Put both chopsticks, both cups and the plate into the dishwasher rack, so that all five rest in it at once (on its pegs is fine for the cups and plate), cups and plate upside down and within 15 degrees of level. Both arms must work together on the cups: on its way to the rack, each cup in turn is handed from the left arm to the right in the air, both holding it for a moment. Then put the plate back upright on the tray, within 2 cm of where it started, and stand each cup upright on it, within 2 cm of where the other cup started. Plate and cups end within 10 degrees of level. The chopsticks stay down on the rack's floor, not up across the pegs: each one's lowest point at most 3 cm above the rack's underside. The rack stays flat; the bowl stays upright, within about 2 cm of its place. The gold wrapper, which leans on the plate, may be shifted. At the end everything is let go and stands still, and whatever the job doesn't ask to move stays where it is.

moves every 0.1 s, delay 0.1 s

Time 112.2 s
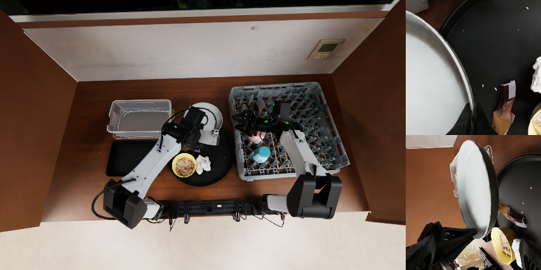C569 R533673329411537528534593485073 L499686318531591527489532406004

L505473504506501495497
L505473504506501495497
L506473505506501495497
L506473505506501495497
L506473504506501495497
L505473505506501495497
L505473505506501495497
L506473504506501495497
L506473505506501495497
L505473505506501495497
L505473505506501495497
L506473505506501495497
R498501500 L505477504506501496497
R497503500 L504481503505501496497
R493509500499500501500 L503487502503500498497
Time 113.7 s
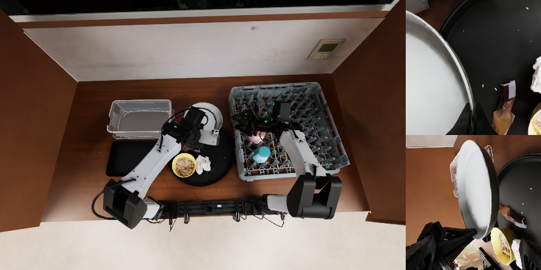C569 R532673330411536528534593488073 L499686318531591527489532406004

R490516499497501501500 L501493501502500499497
R487527495493501502500 L501496501501500499497
R486534493490502502500 L500500500500500500497
R484535495488502502500
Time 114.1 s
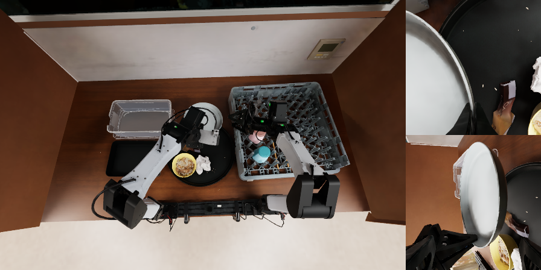C569 R528675331410533529533594495073 L499686318531591527489532406004

R482537496487502502500
R479537499487503501500 L500497500
R478538500486503500500 L500496500
R478536501486503500500 L500496500
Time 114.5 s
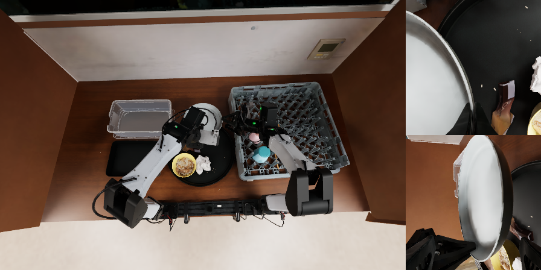C569 R520679332409531528532595496073 L499687318530591527489531406004

R481534502487504499500 L500496500
R485532501487504499500 L500496500
R492528500488504499500 L500496500
R495527500489504499500 L500496500
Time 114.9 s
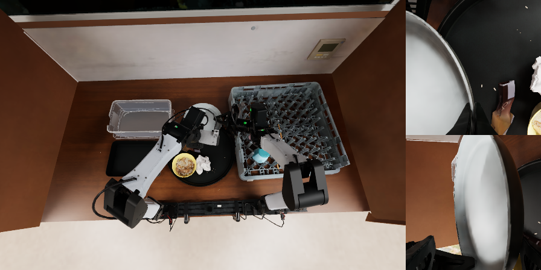C569 R513683333409532527531595493073 L499687318530591527489531406004

R495526500491503499500 L500496500
R494526499491503499500 L500496500
R494526498491503498500 L500496500
R495526498491503498500 L500496501
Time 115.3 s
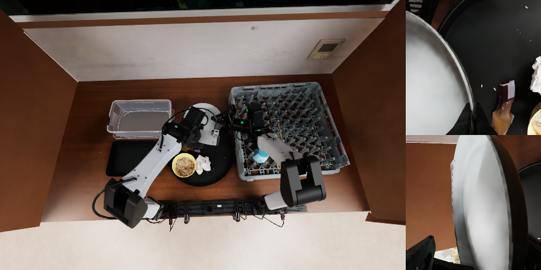C569 R510684334409532528531595492073 L499687318530591527489531406004

R496526499491502498500 L500496501
R496526500491502499500 L500496501
R498523500492502499500 L500497501
R500519499493502499500 L500496501
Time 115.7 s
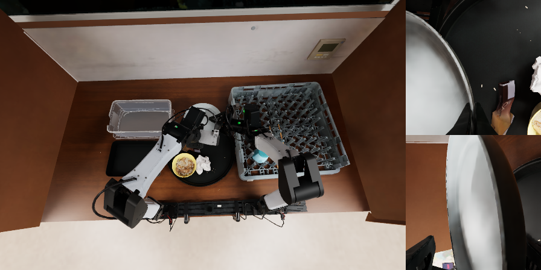C569 R508686335409533527531595490073 L499687318530591527489531406004

R501517499494502499500 L500497500
R502517499494502499500 L500497501
R502517498494502499500 L500497501
R502518498493502499500 L500497500
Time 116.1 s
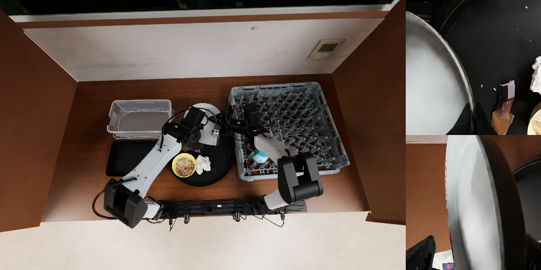C569 R508686335410533528531595490073 L499687318530591527489531406004

R502517498493502499500 L500497500
R502517498493502499500 L500497501
R502518498494502499500 L500497500
R502517498494502499500 L500497500
R502518498494502499500 L500496501
R502518497493502499500 L500497501
R502519497493502499500 L500496501
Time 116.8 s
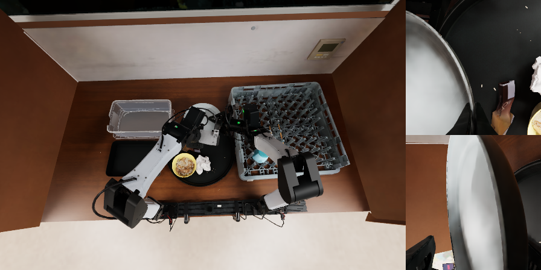C569 R508686335410532528531595490073 L499687318530591527489531406004

R502519497493502499500 L500497500
R502519497493502498500 L500497500
R502519496493502498500 L500497500
R502519496493501498500 L500497500
R502519496493501499500 L500497500
R502518497493501499500 L500497500
R502518497494501499500 L500497501
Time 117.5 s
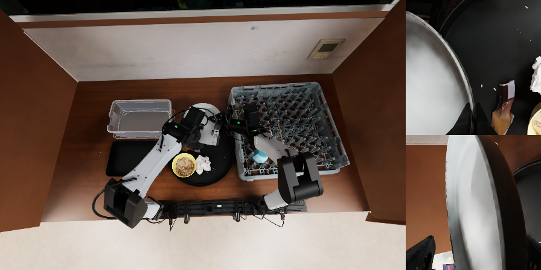C569 R508686335410533528531595490073 L499687318531591527489531406004

R502518497494501499500 L500497501
R502518497494501499500 L500498501
R502518497493501499500 L500498501
R502518497494501499500
R502515497494501499500
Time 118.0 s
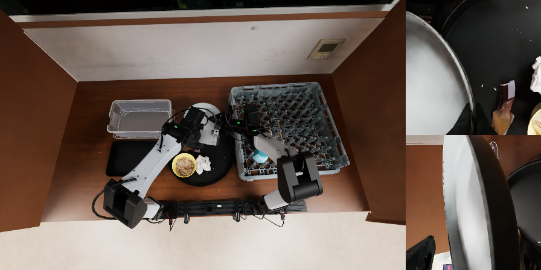C569 R508687335410533528531594489073 L499686318531591527489531406004

R502513497495501499500 L501498500
R502513497495501499500 L501498500
R502513497495501499500
R502513497495501499500
R502513497495501499500
R502513497495501499500
R502510497496501499500
